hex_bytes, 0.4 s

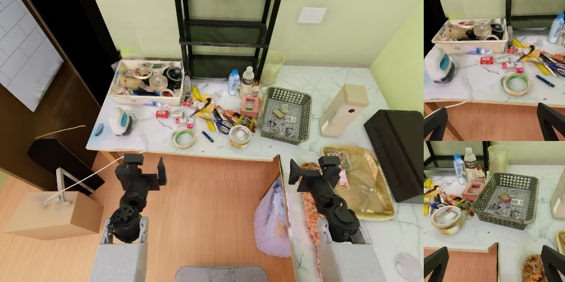R 303 595 291, -1 33 94, 100 1 0, 89. L -200 587 292, -3 33 94, 100 3 2, 89. Base. Camera 835, 1 85 53, 100 -1 0

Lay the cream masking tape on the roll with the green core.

80080080080080080002B8008008008008008000228BB8A7846
